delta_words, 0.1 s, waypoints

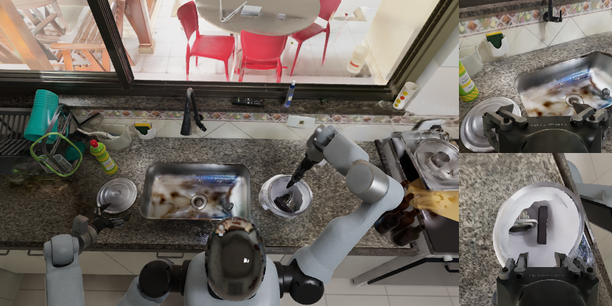R 290 1112 584, -37 90 -22, -49 -39 -78, 45. L -437 1105 463, 30 58 76, 92 3 -39, 102. Camera 1479, 1 83 56, 100 -2 0

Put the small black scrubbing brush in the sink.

R down 29 near 20 tipaway 2 ccw 1 close 1
